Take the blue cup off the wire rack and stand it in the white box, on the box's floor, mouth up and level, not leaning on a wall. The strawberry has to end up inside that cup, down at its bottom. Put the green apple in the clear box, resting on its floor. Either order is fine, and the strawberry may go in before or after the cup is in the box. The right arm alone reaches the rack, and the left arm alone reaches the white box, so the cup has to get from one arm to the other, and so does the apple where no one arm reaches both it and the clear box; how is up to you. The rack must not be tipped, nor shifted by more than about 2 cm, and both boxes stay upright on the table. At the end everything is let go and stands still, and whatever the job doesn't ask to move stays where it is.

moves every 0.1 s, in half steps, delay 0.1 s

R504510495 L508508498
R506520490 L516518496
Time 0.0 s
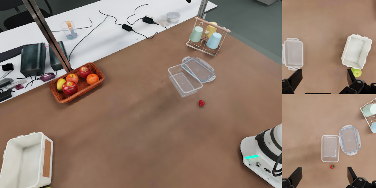C556 R553576407500600500590500543089e619525311 L331577260498600505585499553089e397525157

R515546476499504498500 L538540491503504501500
R523566463499508498500 L559558487505504502500
R539596441499512498493 L590584477507506501500
R550618421499514498493 L616602463508508502500
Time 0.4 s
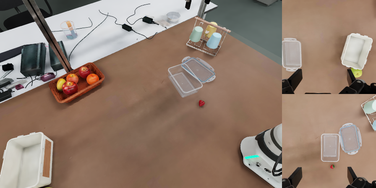C556 R553584406501600498591500541089e620524309 L335584261498600505586499551089e399524155

R561636406499516498489 L634618453510508502500
R567644396501516497495 L642626447510508502500
R568648393502516499491 L643628441512506501500
R568648393502516499495 L641628440512506501500
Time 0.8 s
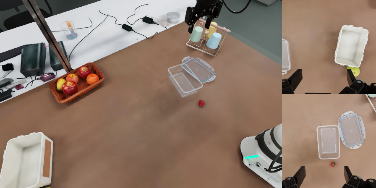C556 R560605396504600495594498535078e625522302 L352603258499600508589498546089e407522147

R566648394502518499491 L637628442513506502500
R564648395502518499495 L633628444513504502500
R561646399502518499491 L631628448513504502500
R561646402501518497500 L628626452513506502500
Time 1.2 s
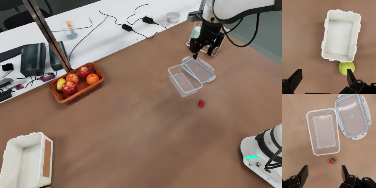C556 R569629382505600493596497527068e630521295 L372624253499599511591496541089e414521138

R557646408499518498492 L621628455513506502500
R556646413499518498500 L615630461511506503500
R550646423500516500492 L603634467510506502500
R543650432499518498495 L592640478510506502500
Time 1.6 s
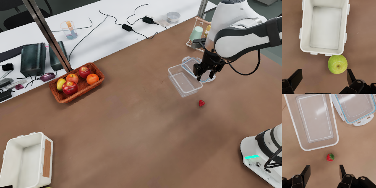C556 R577653369506599492598495520060e630521294 L390645247498599516593496535089e417521137

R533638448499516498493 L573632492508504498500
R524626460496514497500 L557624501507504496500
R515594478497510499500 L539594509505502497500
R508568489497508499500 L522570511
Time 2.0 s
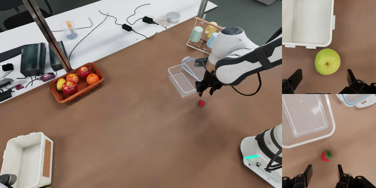C556 R583673360507599491599495513053e626522299 L402664244499598520595495532089e415522146

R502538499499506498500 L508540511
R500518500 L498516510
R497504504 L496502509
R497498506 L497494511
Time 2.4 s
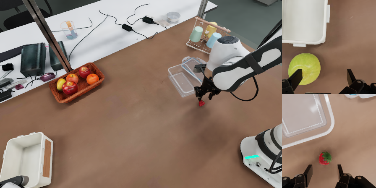C556 R584680359507599489599494512053e622523306 L404672244500598520595494532089e411523154

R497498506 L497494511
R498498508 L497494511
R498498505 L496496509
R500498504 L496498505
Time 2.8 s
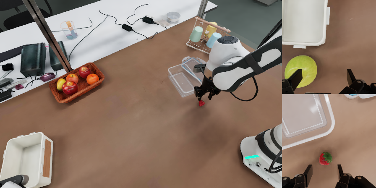C556 R583680359507599490599494511053e622523306 L404671245499598521595494532089e411523154

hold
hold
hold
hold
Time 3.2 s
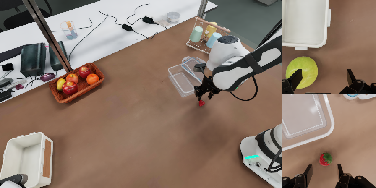C556 R583679360507599490599494510053e622523306 L403671246499598521595494532089e410523154

R501506502 L494502494
R501512502 L486502487
R501530502 L463506470
R503546501 L443508453
R506558499 L428512441
R507564496 L424514434
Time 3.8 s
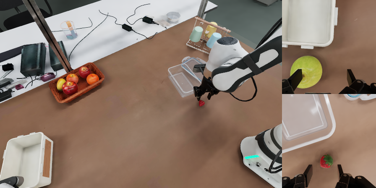C556 R583682360506599491599495510053e621524308 L399672243499598521594494533089e410523154

R509558495 L445518448
R507548496 L466524462
R504534500 L490534481
R504522503 L501546493
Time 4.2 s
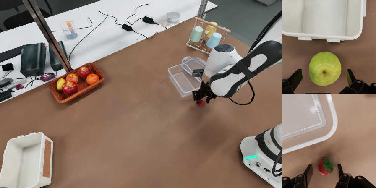C556 R584689359507599490599494510053e617526315 L389675237498598521594495533089e408523155

R503514505 L504562503
R505510504 L503572505
R505508504500500500460 L502574508
R506508503500500500460 L504572512
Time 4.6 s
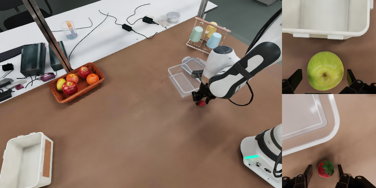C556 R583691359507599490599494510053e615527317 L389682237498597522595494532089e404526162

R505510502500500500460 L503556514
R505510502500500500464 L501542511
R505510502500500500472 L498524508
R505510502500500500472 L496514505
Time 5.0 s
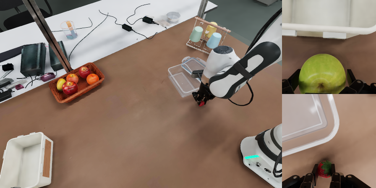C556 R583691359506599490599494510028e615527317 L390690239499598522595493532089e400530172

R506510499500500500472 L496506502
R506510499 L496504500
R506510499 L497504499498502501460
R506510499 L497506499498502501460
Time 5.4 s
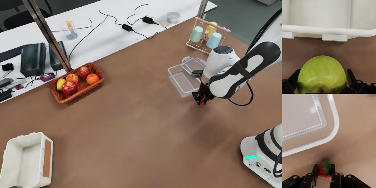C556 R583691359506599490599495510028e615527317 L390691239500598522594493532089e400531173

R506510499 L496508497498502501460
R506510499 L496512493498500501460
R506510499 L496510493498500501460
R506510499 L496510493498500501460
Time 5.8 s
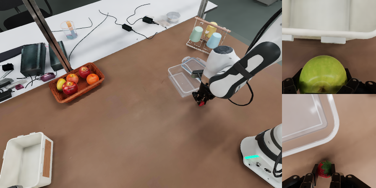C556 R583691359506599490599495510028e615527317 L390690240499597522595493531079e400531173

R506510499 L496510493
R506510499 L496510493
R506510499 L496510493
R506510499 L498510492
R506510499 L498510492
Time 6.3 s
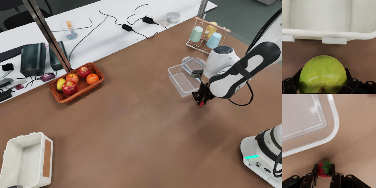C556 R583691359506599490599495510028e615527317 L390690240499597523595494531079e400531174

R506510499 L498510492
R506510499 L498510492
R505500497 L505502488
R504490495 L510494485
R492470481500496500490 L534474484497504499490
R481452469501494502490 L558456485497508499490
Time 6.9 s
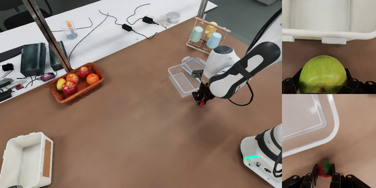C556 R583691359506599490599495510028e615527317 L390690240499597523595494531079e400531174

R455430445503490501490 L596436496497514499490
R433412422504488503490 L621418510498516501490
R406414396505488504490 L642416535498518501490
R390424375506488506490 L647422557499518503490
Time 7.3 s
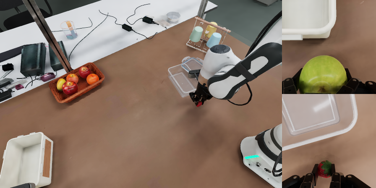C556 R576685355507599492599495515028e616525311 L403687242501598521597493524079e405529171

R381446364506488506490 L644440582499520503490
R381464362503488505490 L642460599499520503490
R381480367503488505490 L638480610499518503490
R376490374502490504490 L642498617498518501490
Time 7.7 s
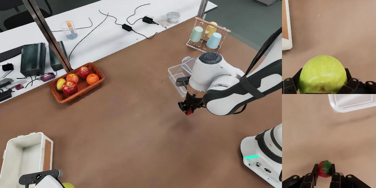C556 R557679337505600496597497523028e617523301 L426678253503597522599493514079e412528169

R368500380501490506490 L642520621496518502490
R361514381500488504490 L642534621496520500490
R364532387500486504490 L625546610496518502490
R367546392499486503490 L611552597496516502490
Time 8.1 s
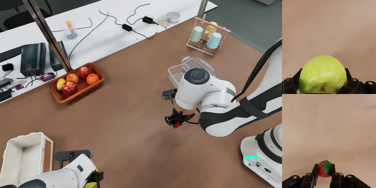C556 R540677321502600499596499527028e613524298 L444679267505597522600494506079e417533178

R386558407498488501490 L580550573496512502490
R401562421498490501490 L559546555496508502490
R428562446500494500490 L533530537
R450558466500496500490 L519516522
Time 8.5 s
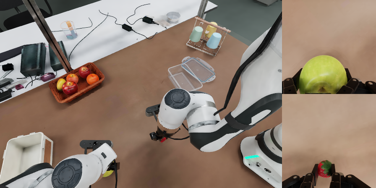C556 R522684305499600500594501534028e598530305 L458690279507598521600494498079e423544191

R471544484 L509508509
R485532492 L507510501
R490518498 L506510499
R494508501 L506508499
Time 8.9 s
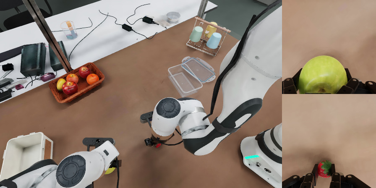C556 R517691302500600499594501535028e590535308 L459690281507597521600494497079e424545193

R496506497 L506508499
R498506496 L506508499
R498506496 L506508499
R498506496 L506508499
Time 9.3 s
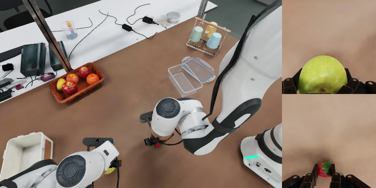C556 R517691303499600499594501535028e589535308 L459690281507597521600494497079e424545193

R498506496 L506508499
R499506498 L506508499
R501506497 L506508499
R501506497 L506508499
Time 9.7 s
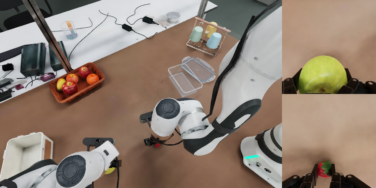C556 R517691303499600499594501535028e589535308 L459690281507597521600494497079e424545193

R501506497 L506508499
R501506497 L506508499
R501506497 L506508499
R501504497502498499524 L506508499496500502514
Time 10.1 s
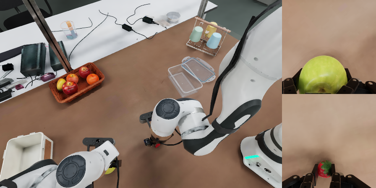C556 R517691303499600500594501535028e589535308 L459690281507597521600494497079e424545193

R501504497500498500524 L506506499496500502510
R501502497499500498524 L505506497496500502510
R501500497499500498517 L506504499496500502505
R500488500500500500505 L506482503
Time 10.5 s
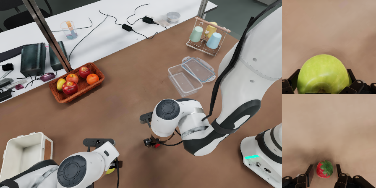C556 R517692302500600500593501536048e589535308 L459692281507598521600494497089e424546194

R499474503 L505464504
R508448514500504500500 L504432503500502500500
R516422525500506500500 L503404501
R537392553502510499500 L517368502498508501494
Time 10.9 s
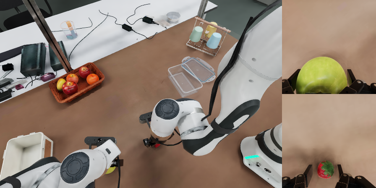C556 R516691303499600499594501534053e590535307 L460691282506598520600495497089e424546193

R559370575502512499500 L530340505496514500494
R588370605504514498500 L563346512494520501488
R611378622504516498500 L589362518491524500493
R624396633504516498506 L624408529489526501488
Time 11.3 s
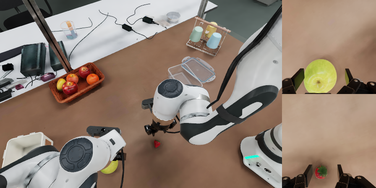C556 R519677314499600499596501527053e601529305 L466673286504598519600497491079e423541188

R629412635502516499506 L652448538488528499493
R628428638500516500507 L671492549488528499489
R626436637500516500500 L684526560487530498494
R622444634498516501500 L675556565488530499488
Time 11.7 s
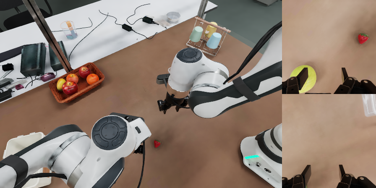C556 R535666338500600501598500518059e615523299 L486663290503599514598499480067e429544190

R617446630498516501500 L662572570488530499494
R616448626496516502500 L632574563491526500490
R613448626496516502500 L606568559493524499500
R608446628496514502500 L573550547495518498495
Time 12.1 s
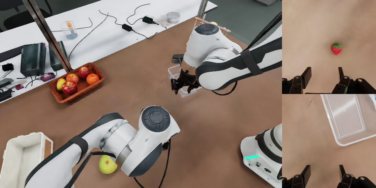C556 R551661361500600501600500508060e622522299 L508675296503600508595500469055e440563201

R603444633496514502500 L549530537496516497500
R601444634498512501506 L528504526498512496500
R601446637497512499506 L518486517500510496500
R597450639497512499508 L512476509500508496500
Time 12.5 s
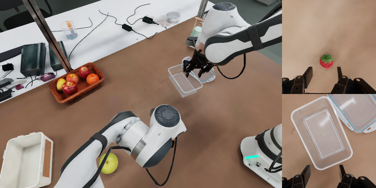C556 R567655382499600502600501498063e625522302 L515684301502600506594500465053e446577206

R595456642496512500500 L511472503498508496500
R594462645495512498500 L510474502498508496500
R592466646495510498500 L509476500498508496500
R588466648495510498500 L509480500498506496500
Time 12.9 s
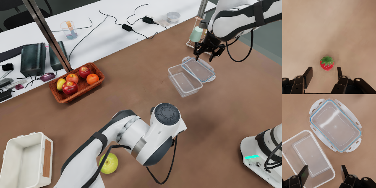C556 R583648404499600502599501489068e626523308 L515683302503600507593500463053e446578206

R587466649495510498500 L505486497
R585466650494512501500 L503492496
R585466650494512501500 L498496496
R581470652495512503506 L498498496
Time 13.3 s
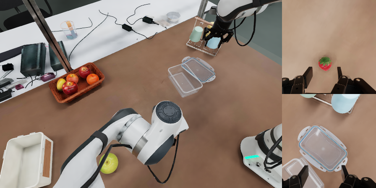C556 R598643427502600503598499480068e624527320 L517681302504600506592499461053e446578206

R578476653494514506506 L498498496
R568492647493514508508 L500500496
R562506641494514510500 L502500495
R547520622494512510500 L502500495
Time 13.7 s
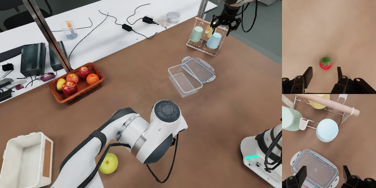C556 R614641449504600502595497470075e623534334 L516681302504600506592499461053e446578206

R535526604496510509500 L502500495
R516522571497506511500 L500500496
R500514547497504511500 L500500496
R488500525495500512500 L500500496
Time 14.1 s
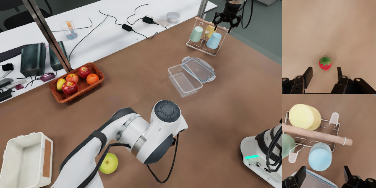C556 R623647463505600502593496464076e622544347 L516680302504600506592498461053e446578206

R482486509495498512500
R480480501498498513500
R481478499498498513500
R482480496498498513500
